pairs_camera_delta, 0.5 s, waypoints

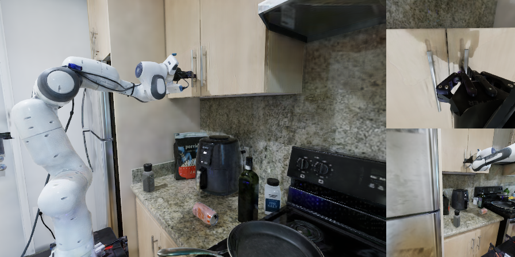R -1 -300 1090, 71 -10 70, -71 -9 70, 14. Camera 552, -2 -99 -13

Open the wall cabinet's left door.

position x=-56 y=+5 z=-26 rotation rx=-0.1 ry=+3.2 rz=+0.1 grip=-13
